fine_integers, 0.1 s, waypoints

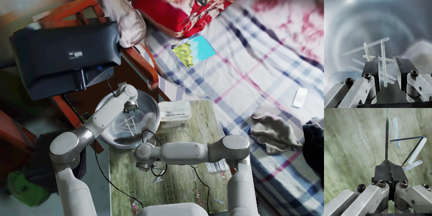R 346 71 93, 1 0 -100, -26 -96 -1, 2. L 654 155 128, 17 5 -99, 27 -96 0, 18. Camera 75 16 1336, 44 -3 -90, -6 -100 0
34622,7064,9307,-31086,4154,-68,174,65425,15488,12824,-30756,-4155,-2659,1817

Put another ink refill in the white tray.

35520,6219,9375,-31203,3117,-177,0,65508,15494,12896,-30761,-4092,-2664,2036
